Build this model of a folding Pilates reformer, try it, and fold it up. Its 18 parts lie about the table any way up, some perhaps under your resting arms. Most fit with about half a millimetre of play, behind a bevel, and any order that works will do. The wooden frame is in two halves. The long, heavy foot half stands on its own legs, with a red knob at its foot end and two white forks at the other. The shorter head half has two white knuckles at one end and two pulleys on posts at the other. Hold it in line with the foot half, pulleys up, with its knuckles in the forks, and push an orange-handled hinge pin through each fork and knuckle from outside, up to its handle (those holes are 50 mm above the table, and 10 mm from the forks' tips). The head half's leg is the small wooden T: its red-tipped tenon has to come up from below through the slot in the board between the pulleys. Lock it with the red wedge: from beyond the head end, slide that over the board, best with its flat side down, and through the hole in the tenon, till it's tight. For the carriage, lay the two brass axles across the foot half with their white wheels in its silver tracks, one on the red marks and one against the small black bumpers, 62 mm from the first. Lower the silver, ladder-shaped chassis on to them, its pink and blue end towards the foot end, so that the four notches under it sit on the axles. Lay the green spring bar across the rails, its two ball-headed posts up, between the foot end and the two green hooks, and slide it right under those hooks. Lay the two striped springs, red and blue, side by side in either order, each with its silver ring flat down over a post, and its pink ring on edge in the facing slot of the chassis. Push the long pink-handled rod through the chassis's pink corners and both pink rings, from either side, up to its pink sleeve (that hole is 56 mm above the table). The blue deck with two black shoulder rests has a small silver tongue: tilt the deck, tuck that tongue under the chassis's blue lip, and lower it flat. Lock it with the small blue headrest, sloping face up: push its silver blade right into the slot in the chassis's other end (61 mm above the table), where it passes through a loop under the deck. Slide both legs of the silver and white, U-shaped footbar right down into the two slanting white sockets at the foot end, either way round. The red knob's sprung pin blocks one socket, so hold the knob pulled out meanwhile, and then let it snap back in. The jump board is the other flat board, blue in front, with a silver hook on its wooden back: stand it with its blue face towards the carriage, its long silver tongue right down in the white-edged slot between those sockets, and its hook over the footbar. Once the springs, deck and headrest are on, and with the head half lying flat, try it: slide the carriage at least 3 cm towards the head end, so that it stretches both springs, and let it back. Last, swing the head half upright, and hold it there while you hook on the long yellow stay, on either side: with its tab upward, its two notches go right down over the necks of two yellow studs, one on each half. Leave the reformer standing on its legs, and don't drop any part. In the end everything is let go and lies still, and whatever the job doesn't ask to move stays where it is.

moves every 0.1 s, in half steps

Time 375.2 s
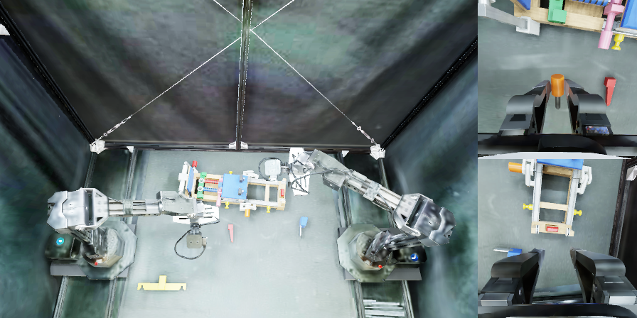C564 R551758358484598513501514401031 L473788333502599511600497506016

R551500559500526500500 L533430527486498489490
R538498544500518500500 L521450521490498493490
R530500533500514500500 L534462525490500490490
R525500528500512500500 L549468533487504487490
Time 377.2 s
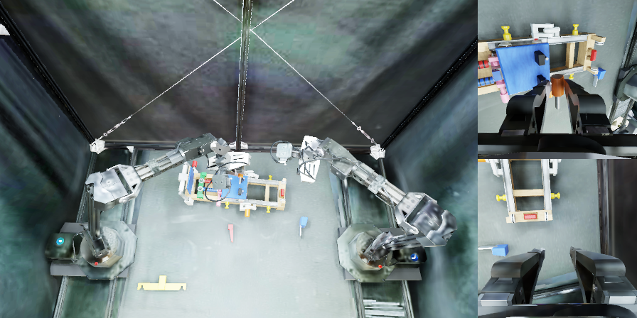C564 R560757368486598516486514402031 L511768366545588487588454493016

L540494576500502477490
L524496558500498483490
L521512555500496489490
L525526559501494487490
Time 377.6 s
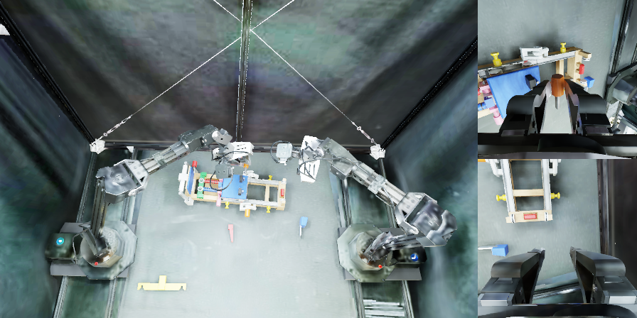C564 R560757368486598516486514402031 L516769376552584487584446491016

L530536569500494486490
L516524555500494489490
L511528554500494492490
L516534558501494490490
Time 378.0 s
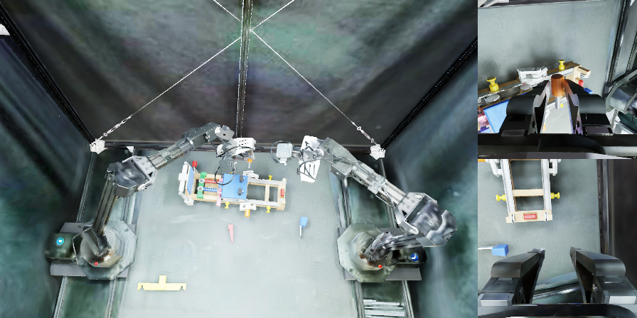C564 R560757368486598516486514402031 L520776385557581489581442492016

L518544566503492489490
L511530551501492490490
L507532550500492492490
L508540551501494490490
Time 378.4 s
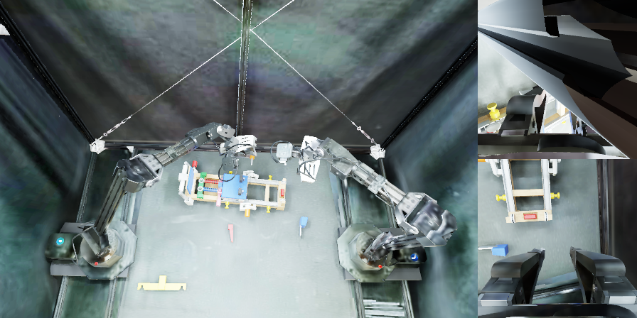C564 R560757368486598516486514402031 L523786393561579491578438493016

L507550555503494492490
L504534544501492493490
L501528524500494494490
L501526510501496496490
